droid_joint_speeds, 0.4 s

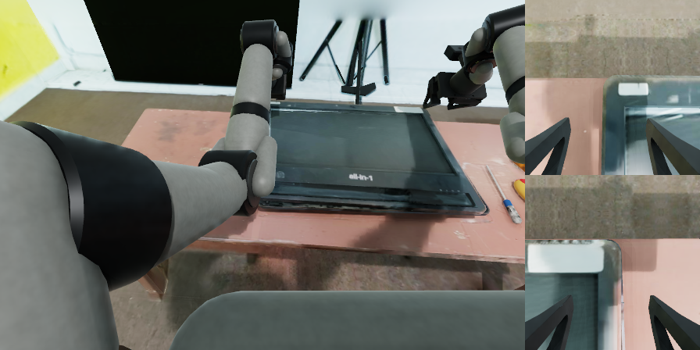R joints -50 23 2 -54 4 73 -27, 659 -410 98, 45 -4 -89, -8 -100 0, 61. L joints -32 -24 4 -77 -6 78 9, 699 49 102, 58 -4 -81, -8 -100 -1, 61. Torso joints 258. Base. Camera 63 61 482, 67 -1 -74, 0 -100 1

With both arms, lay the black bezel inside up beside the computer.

[0.07, 0.00, 0.01, -0.06, 0.02, 0.00, 0.05, 0.31, 0.12, -0.06, 0.00, -0.09, -0.33, 0.00, -0.22, 0.31, 0.000, 0.000, 0.000, 0.000]
